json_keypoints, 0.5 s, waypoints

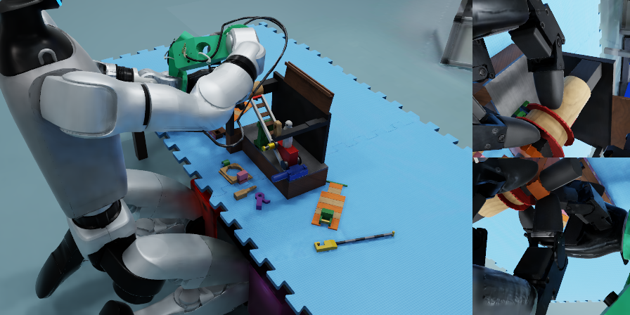R 320 57 178, -5 -2 -100, 7 100 -2, 15, tips 7 75 124, 4 99 117, -42 46 51. L 358 77 146, 8 -98 20, -100 -7 4, 18, tips -4 -76 127, -5 -101 122, -46 -48 60. Camera -94 -681 655, 41 67 -62, 85 -53 0
{"right": {"points": [326.2, 59.1, 298.2, 319.1, 39.6, 178.7, 321.7, 74.2, 178.0], "thumb": [7.4, 75.1, 123.8], "index": [4.3, 99.0, 117.0], "middle": [-42.2, 45.9, 51.0]}, "left": {"points": [348.4, 193.9, 121.9, 338.5, 75.4, 146.9, 376.8, 78.1, 145.3], "thumb": [-4.4, -75.6, 127.0], "index": [-5.1, -100.8, 121.9], "middle": [-46.1, -47.8, 60.0]}}

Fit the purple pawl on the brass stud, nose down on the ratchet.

{"right": {"points": [324.8, 58.7, 310.7, 317.5, 35.0, 191.4, 320.2, 77.1, 190.4], "thumb": [7.4, 75.2, 123.8], "middle": [-42.2, 45.9, 50.9]}, "left": {"points": [347.6, 202.2, 120.3, 334.6, 83.4, 145.5, 379.3, 86.6, 143.7], "thumb": [-4.2, -76.2, 126.9]}}
